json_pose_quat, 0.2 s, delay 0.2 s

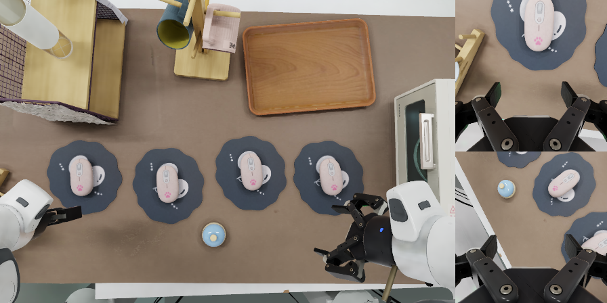R 323 -204 281, -5 41 -91, 83 -49 -26, 88. L 334 392 128, -1 5 -100, 13 -99 -5, 88. Camera 434 -8 851, 7 -1 -100, 0 -100 1
{"right": {"position": [0.323, -0.204, 0.281], "rotation": [0.196, -0.860, -0.465, -0.079], "gripper": 0.088}, "left": {"position": [0.334, 0.392, 0.128], "rotation": [0.025, -0.998, -0.064, 0.001], "gripper": 0.088}}

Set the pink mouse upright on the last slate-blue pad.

{"right": {"position": [0.322, -0.204, 0.281], "gripper": 0.087}, "left": {"position": [0.325, 0.379, 0.132], "rotation": [-0.001, -0.998, -0.064, 0.000]}}
